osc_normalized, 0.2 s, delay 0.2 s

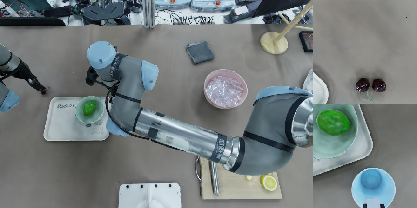R 486 109 121, 0 -1 -100, 94 -35 0, 20. L 585 531 65, 0 0 -100, 73 69 0, 76. Camera 198 -31 823, 34 -1 -94, -2 -100 0

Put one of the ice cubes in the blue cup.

[0.019, 0.045, -0.053, 0.000, 0.000, 0.000, 1.00, 0.000, 0.000, 0.000, 0.000, 0.000, 0.000, -0.74]
